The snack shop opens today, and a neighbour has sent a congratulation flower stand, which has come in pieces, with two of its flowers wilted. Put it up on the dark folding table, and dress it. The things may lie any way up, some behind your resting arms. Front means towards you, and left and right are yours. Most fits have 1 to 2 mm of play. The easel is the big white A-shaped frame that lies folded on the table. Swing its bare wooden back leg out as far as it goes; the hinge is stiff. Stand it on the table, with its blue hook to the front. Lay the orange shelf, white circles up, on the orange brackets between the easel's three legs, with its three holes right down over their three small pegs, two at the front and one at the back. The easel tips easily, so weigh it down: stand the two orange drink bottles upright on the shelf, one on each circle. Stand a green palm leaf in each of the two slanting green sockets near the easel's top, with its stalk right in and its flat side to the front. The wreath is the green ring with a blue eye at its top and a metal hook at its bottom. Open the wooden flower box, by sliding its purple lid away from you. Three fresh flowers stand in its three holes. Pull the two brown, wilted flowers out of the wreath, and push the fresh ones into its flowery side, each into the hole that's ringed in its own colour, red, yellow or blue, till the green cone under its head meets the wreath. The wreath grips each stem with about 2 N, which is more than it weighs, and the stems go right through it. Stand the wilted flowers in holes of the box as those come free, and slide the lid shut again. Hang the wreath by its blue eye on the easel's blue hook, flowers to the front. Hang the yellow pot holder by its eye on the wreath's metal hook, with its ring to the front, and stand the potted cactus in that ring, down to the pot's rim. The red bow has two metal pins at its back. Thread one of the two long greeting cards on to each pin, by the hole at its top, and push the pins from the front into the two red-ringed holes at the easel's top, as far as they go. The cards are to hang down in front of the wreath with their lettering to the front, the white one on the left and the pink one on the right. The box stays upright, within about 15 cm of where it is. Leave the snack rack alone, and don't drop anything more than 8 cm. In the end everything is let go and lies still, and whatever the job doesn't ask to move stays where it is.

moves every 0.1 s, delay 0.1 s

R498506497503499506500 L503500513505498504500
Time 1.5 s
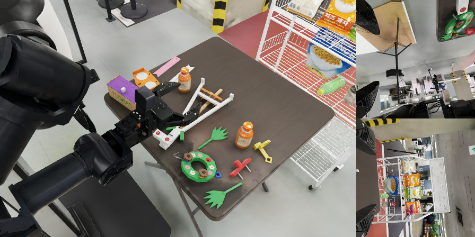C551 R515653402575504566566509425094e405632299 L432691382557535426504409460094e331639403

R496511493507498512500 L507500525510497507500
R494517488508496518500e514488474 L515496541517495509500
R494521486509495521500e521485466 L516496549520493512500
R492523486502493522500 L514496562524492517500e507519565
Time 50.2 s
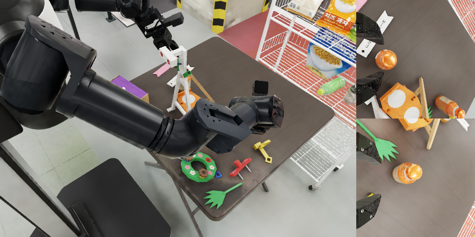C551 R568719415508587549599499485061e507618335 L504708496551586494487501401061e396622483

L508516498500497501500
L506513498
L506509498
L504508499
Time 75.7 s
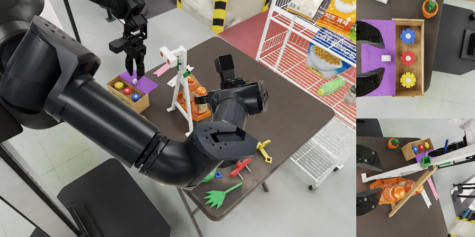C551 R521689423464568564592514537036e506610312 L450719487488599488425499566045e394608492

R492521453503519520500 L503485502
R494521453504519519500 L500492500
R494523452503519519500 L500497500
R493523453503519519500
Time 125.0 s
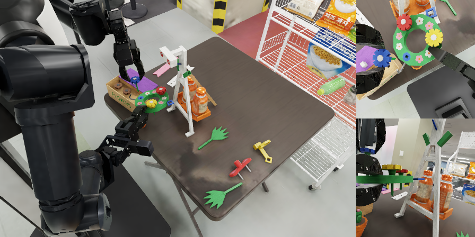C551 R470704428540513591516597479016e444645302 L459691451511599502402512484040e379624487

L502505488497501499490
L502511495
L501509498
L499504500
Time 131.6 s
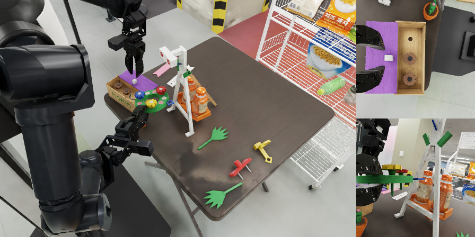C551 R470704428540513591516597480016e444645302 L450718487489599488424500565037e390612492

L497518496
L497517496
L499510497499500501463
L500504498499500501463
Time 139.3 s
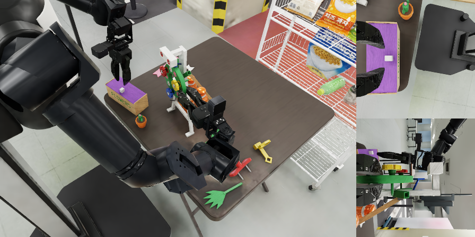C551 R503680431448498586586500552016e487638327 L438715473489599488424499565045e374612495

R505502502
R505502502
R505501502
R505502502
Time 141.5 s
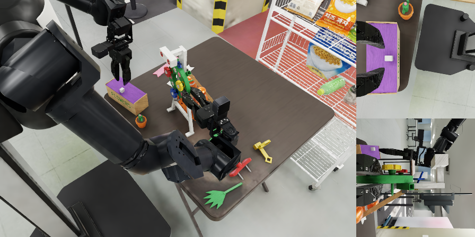C551 R506683433448498586586500552016e487639336 L438715473489599488424499565045e374612495

R500501499500500500517
R499499500500500500508
R505499491
R510500481
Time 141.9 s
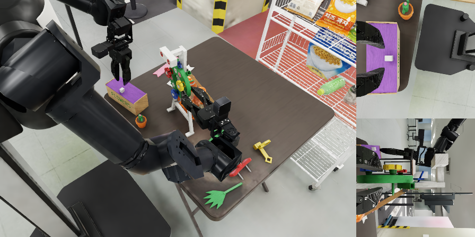C551 R507683432448499586586500552034e488639335 L438715473489599488424499565045e374612495

R508491471
R502482466
R507486467496505502492
R514495474492511505492
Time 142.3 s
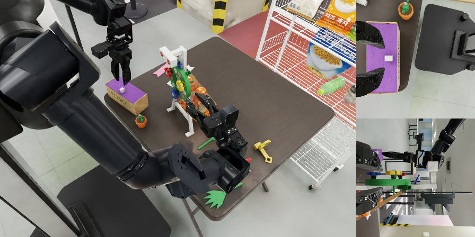C551 R512679420451500587587501549034e489636322 L438715473489599488424500565045e374612495

R524509480488516507493
R529519487486519508500
R531522490486520508500
R532522489486520508500
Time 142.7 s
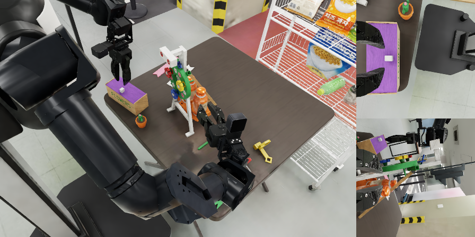C551 R525684412475513596596517523027e490627305 L438715473489599488424500565045e374612495

R532522489485520508500
R532522490485520508500
R532521490486520508500e500490489
R532522491486520508500e500494493
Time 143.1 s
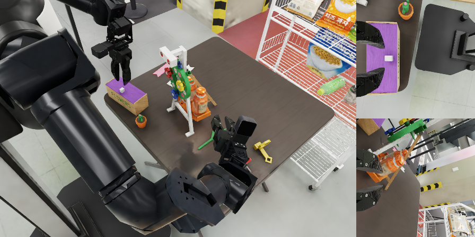C551 R541694407503534594595529487026e491620298 L438715473489599488424500565045e374612495

R534521490486520508500
R535519491486520507500
R536519492486520507500
R535520492486520508500
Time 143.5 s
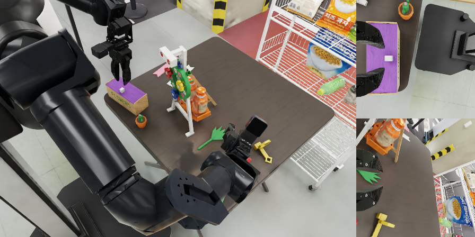C551 R556704401525555580582532452026e492619298 L438715473489599488424500565045e374612495

R535520493486520508500
R536520492486520507500
R532516494488517505500
R528513495490515505500
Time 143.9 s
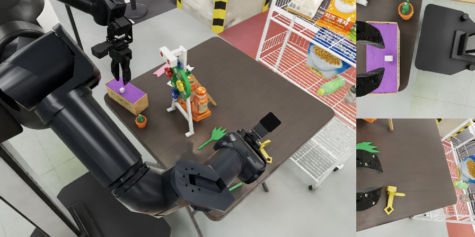C551 R570714397538573557561526425026e495621305 L438715473489599488424500565045e374612495

R520510496493511504500
R515506498496508503500
R507504499498504501500
R502501501
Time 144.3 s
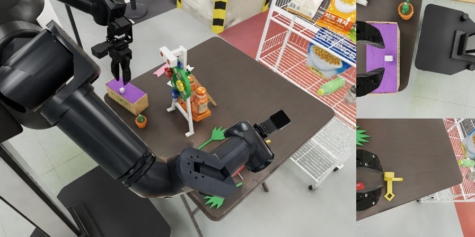C551 R578717395542580544548522415026e498624314 L438715473489599488424500565045e374612495

R499501502
R498501502
R498501502
R498501502
R498501502
R498501502
R498501502
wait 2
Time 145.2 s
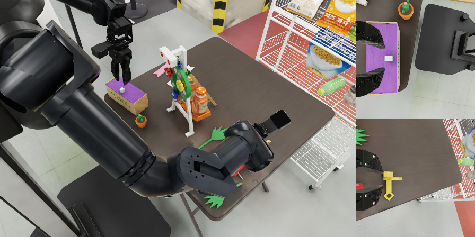C551 R578717395542580543547521415026e498624315 L438715473489599488424500565045e374612495

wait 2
R503506503
R506512506
R508514507
R510513506
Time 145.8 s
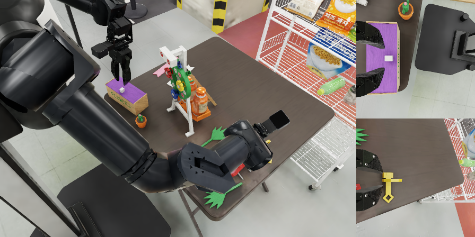C551 R579721397542580544548522415026e498625318 L438715473489599488424500565045e374612495

R508510504
R506508503
R506506502
R505505502
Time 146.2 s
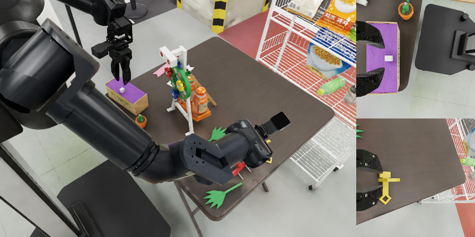C551 R581725399542580543548521415026e499627324 L438715473489599488424500565045e374612495

R505505502
R505505502
R504505503
R505505502
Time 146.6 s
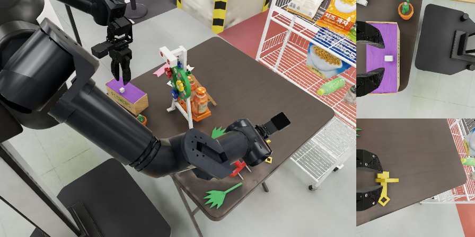C551 R582727400542580544548521415026e499627328 L438715473489599488424500565045e374612495

R504503500500500500474
R503501499500500500474
R502500499500500500482
R501500500500500500494
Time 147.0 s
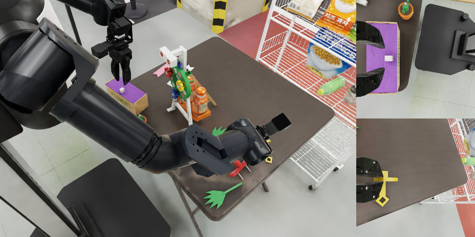C551 R583729401542580544548522415008e500628331 L438715473489599488424500565045e374612495

R501500500500500500494
R501499500500500500494
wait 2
R500486499
R499473499
R482473501498495491494
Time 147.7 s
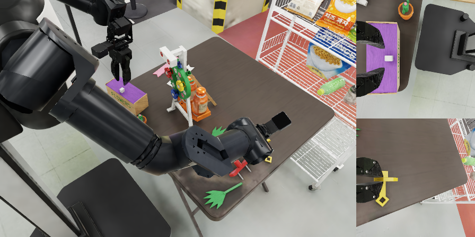C551 R583726401541580543547521415008e499627327 L438715473489599488424500565045e374612495

R461482503496489483494
R436496506495485481494
R433498506494484479494
R431500505494484479494
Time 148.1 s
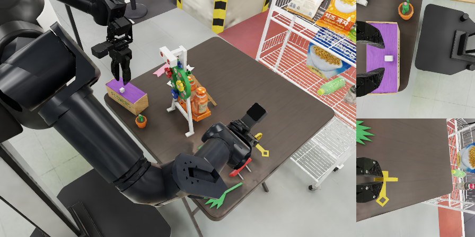C551 R569718400555571544562501421008e493627310 L438715473489599488424500565045e374612495

R433500504494484479494
R434501502494484479494
R435501502494485479494e477509485
R436502502494485479494e477511490
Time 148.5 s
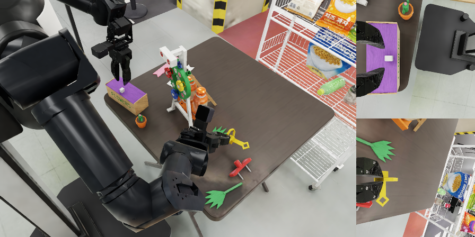C551 R545717402566554552573471438008e485629301 L438715473489599488424500565045e374612495

R438502504494486479494
R443503505494486479494
R446505508493486479494
R451507509492486478494
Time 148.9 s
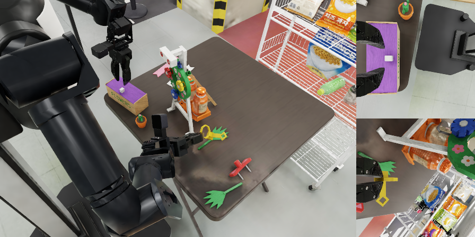C551 R521716405569536562569442457008e477633300 L438715473489599488424500565045e374612495

R453507512493486478494
R458507514493486478494
R460508515493486478494
R461507515493485477494
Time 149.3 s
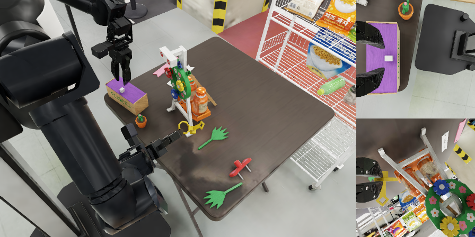C551 R502718410565520573553418477008e472640305 L438715473489599488424500565045e374612495

R461508515492485477494
R462508515492486477494e484514517
R462507517493486477494e483514518
R467508514494488479494
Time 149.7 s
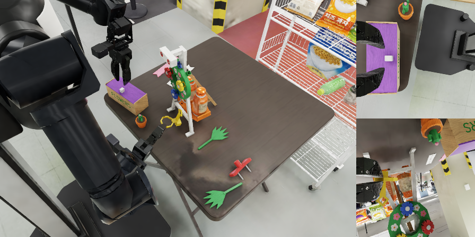C551 R486719418552508585525403494008e467645312 L438715473489599488424500565045e374612495

R472508513494489481494
R494503515496493488494
R511501516497496494494
R520498514499499496494
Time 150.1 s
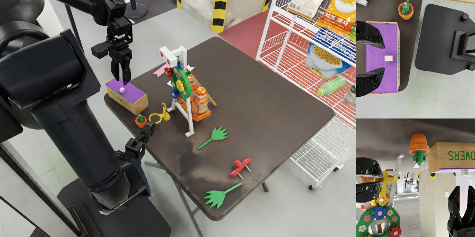C551 R477721424542504591504400502008e464648318 L438715473489599488424500565045e374612495

R518498510
R509500505
R505500502
R502501500
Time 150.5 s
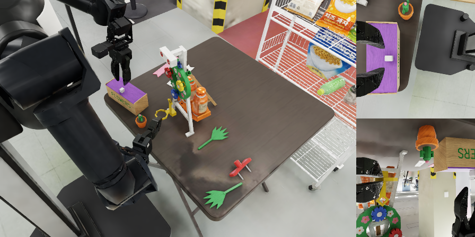C551 R483720427541503591502400503008e467648320 L438715473489599488424500565045e374612495

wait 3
R503500499
R504500498499499499494
R505500498
R505500498498499499494
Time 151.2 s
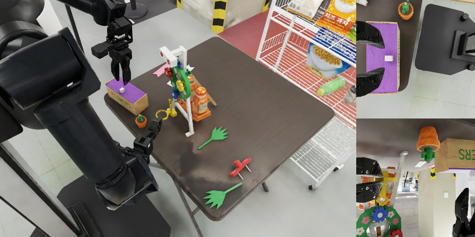C551 R484720427541504591501400503008e468648320 L438715473489599488424500565045e374612495

R504500498
R505499498499499499494
R504499498499499498494
R504499498
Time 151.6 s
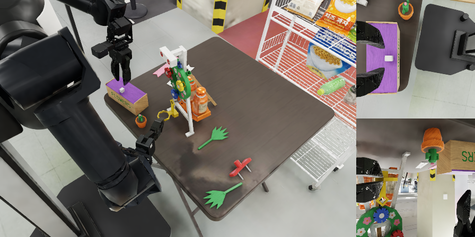C551 R485720426540505592500400505008e469647319 L438715473489599488424500565045e374612495

R504500499
R505500501
R505501502
R505501501
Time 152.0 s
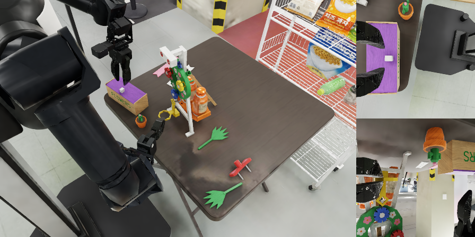C551 R486720426539505592499400505008e470646319 L438715473489599488424500565045e374612495

R505501502
R505501503
R505502503
R505503503
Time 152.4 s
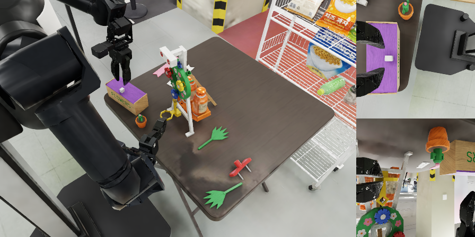C551 R488721427539505592499400506008e470646320 L438715473489599488424500565045e374612495

R506503503
R507503503
R505504502
R504505501
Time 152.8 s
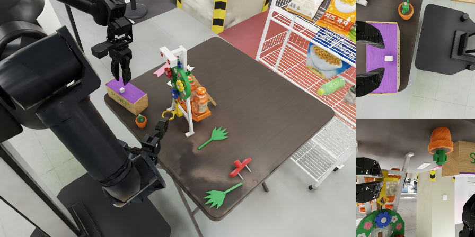C551 R490722428539505592499400506008e471647322 L438715473489599488424500565045e374612495

R503504500
R502501500
hold
hold
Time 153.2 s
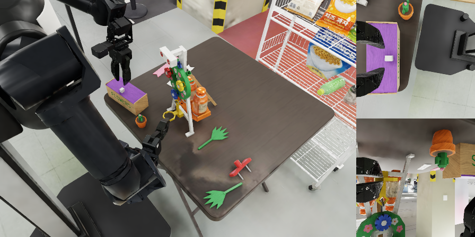C551 R490723428539505592499400506008e470647323 L438715473489599488424500565045e374612495

hold
R501500500499500500520
R500500500499500500520
R501500499500500500517
R500500498500500500508
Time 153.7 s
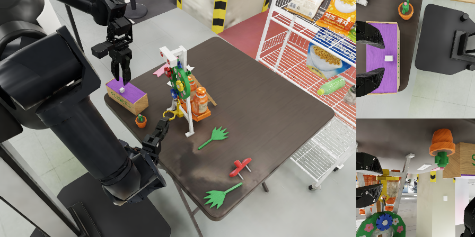C551 R490723429540506592500400506022e470647322 L438715473489599488424500565045e374612495

R497500490 L503503494497493500522
R493500481 L507506489493487501522
R490497472 L509510484489482501517
R488493470 L511512482487478501508
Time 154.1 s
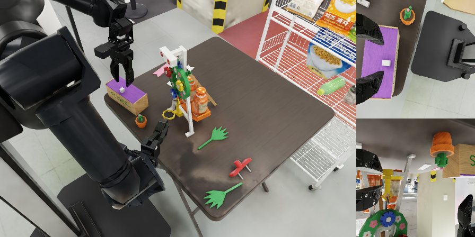C551 R489722424540505592499400506027e470646319 L440716469490597479417504555062e374613494

R489491471 L511513481486476502500
R489490474 L512513480486476503500
R492492480 L512513480487477502500
R493495485 L512513480487477502500
